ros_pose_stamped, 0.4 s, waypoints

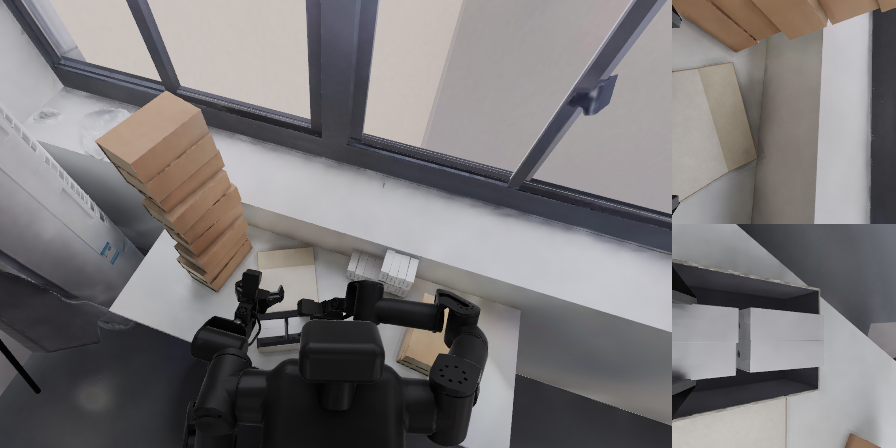R 272 115 74, -11 66 -75, 99 16 0, 52. L 359 235 221, 81 -9 -58, -13 -99 -4, 107. Camera -84 15 1325, 52 0 -85, 5 -100 3
right_pose: {position: {x: 0.2717, y: 0.1147, z: 0.0743}, orientation: {x: -0.605, y: -0.712, z: -0.232, w: 0.271}}
right_gripper: {position: 0.0525}
left_pose: {position: {x: 0.3591, y: 0.2353, z: 0.2208}, orientation: {x: 0.885, y: -0.068, z: 0.461, w: 0.013}}
left_gripper: {position: 0.1066}

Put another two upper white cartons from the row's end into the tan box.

right_pose: {position: {x: 0.2707, y: 0.1146, z: 0.0732}, orientation: {x: -0.605, y: -0.712, z: -0.232, w: 0.272}}
right_gripper: {position: 0.0657}
